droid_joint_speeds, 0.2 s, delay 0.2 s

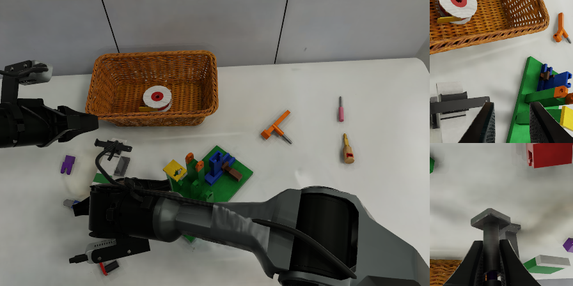R joints 72 131 -104 -32 52 -106, 269 161 75, 48 13 -87, -21 98 3, 9. L joints 11 87 -52 -60 53 57, 350 207 203, 44 -63 -64, -35 -77 52, 23. Camera -1 15 684, 52 -4 -85, -9 -100 0

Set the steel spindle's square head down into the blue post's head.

[-0.02, -0.32, 0.43, 0.31, -0.35, 0.12, 1.00, 0.00, 0.00, 0.00, 0.00, 0.00, 0.00, 0.78]
